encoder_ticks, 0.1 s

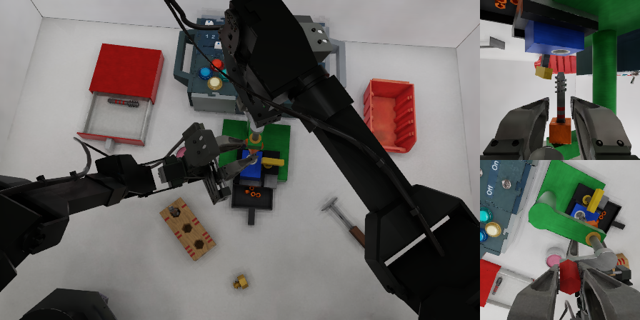R joints 37 34 -39 -1 95 103, 410 19 268, 0 -1 -100, -91 -42 1, 18. L joints -22 27 42 49 -56 -17, 370 7 126, 43 -84 -32, 89 45 0, 26. Camera 154 16 774, 29 1 -96, 9 -100 1
2472,2438,1603,2032,3133,3221,18,1802,2351,2524,2607,1410,1860,26

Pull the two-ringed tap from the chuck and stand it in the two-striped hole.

2472,2434,1609,2035,3125,3217,0,1798,2359,2512,2607,1415,1852,27
